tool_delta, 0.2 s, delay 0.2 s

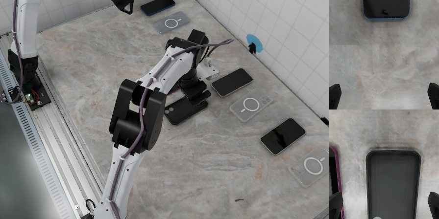R 91 776 548, 18 97 14, 56 2 -83, 91. L -160 757 970, 25 95 20, 55 3 -84, 91. Camera 832, 0 85 53, 100 0 0

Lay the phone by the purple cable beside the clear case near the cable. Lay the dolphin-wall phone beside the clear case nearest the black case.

R529506499498511501501 L507502512498502499501
